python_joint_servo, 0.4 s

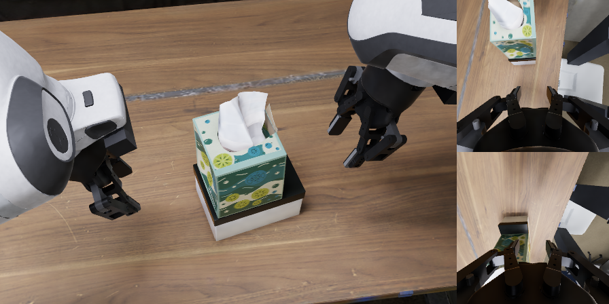R joints 8 -10 -8 -139 22 123 25, 445 -187 232, -6 34 -94, -99 -13 2, 51. L joints -11 -20 1 -151 -27 136 46, 416 127 232, 7 -34 -94, -99 -14 -2, 51. Camera 15 45 879, 56 -8 -83, -14 -99 0
right.servo_j([0.141, -0.183, -0.139, -2.431, 0.383, 2.152, 0.428])
right.gripper.move(0.051)
left.servo_j([-0.187, -0.341, 0.023, -2.632, -0.465, 2.366, 0.806])
left.gripper.move(0.051)

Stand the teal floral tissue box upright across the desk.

right.servo_j([0.153, 0.039, -0.154, -2.266, 0.545, 2.128, 0.263])
left.servo_j([-0.261, -0.159, 0.043, -2.548, -0.696, 2.461, 0.921])
